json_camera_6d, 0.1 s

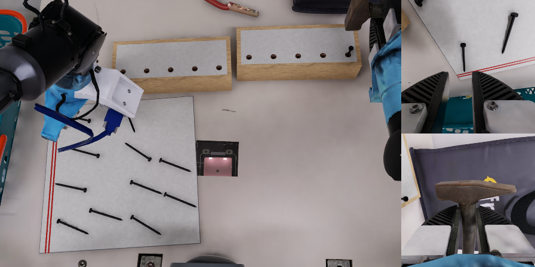R 258 -173 647, 6 -84 54, 0 -54 -84, 19. L -208 -46 738, -25 26 93, -28 90 -33, 25. Camera 708, -7 -37 -93
{"right": {"position": [0.258, -0.173, 0.647], "rotation": [-0.998, -0.049, 0.027, 0.004, -0.544, -0.839], "gripper": 0.019}, "left": {"position": [-0.208, -0.046, 0.738], "rotation": [0.927, 0.342, 0.155, -0.278, 0.902, -0.332], "gripper": 0.025}}

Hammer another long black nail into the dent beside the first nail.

{"right": {"position": [0.258, -0.173, 0.647], "rotation": [-0.998, -0.050, 0.028, 0.004, -0.545, -0.839], "gripper": 0.000}, "left": {"position": [-0.209, -0.043, 0.745], "rotation": [0.927, 0.342, 0.155, -0.278, 0.902, -0.330], "gripper": 0.019}}
